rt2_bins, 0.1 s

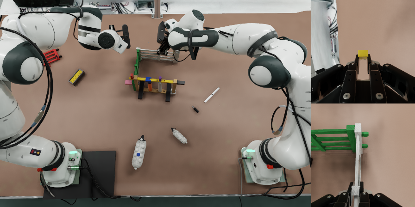R 601 4 100, 5 51 -86, 99 -11 -1, 15. L 684 270 139, 67 9 -73, -73 -8 -68, 18. Camera -85 30 1055, 34 0 -94, -1 -100 0

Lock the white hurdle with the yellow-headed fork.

0 128 128 128 128 128 128 255 126 119 133 111 129 145 255
